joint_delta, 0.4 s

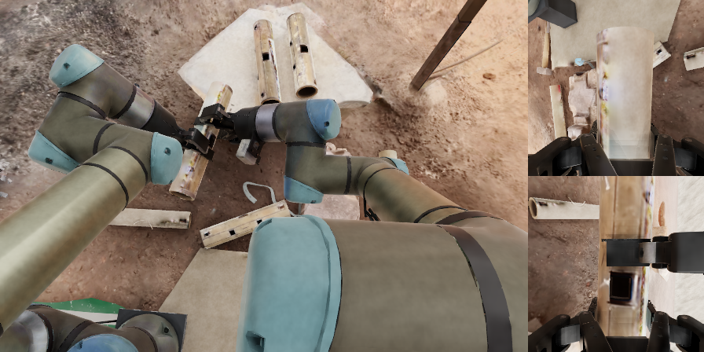R joints 91 -68 125 -165 -32 22, 503 137 127, 15 85 -50, 9 49 87, 56. L joints 79 -86 123 -128 -121 -1, 435 144 123, -8 -49 -87, 14 85 -50, 57. Camera 161 -45 796, 33 5 -94, 8 -100 -2

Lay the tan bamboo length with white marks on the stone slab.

R492519485531479458461 L526480464570501529531
